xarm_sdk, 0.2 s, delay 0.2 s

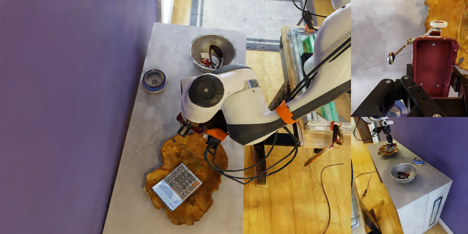R 503 291 136, 4 -26 -96, 51 84 -21, 51. Camera 531 664 899, 3 -45 -89, -100 -8 0
arm.set_servo_cartesian([503.3, 291.3, 136.3, -167.8, 9.7, 150.8])
arm.set_gripper_position(499)

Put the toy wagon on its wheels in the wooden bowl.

arm.set_servo_cartesian([488.4, 357.3, 136.5, -166.4, 11.0, 133.3])
arm.set_gripper_position(103)
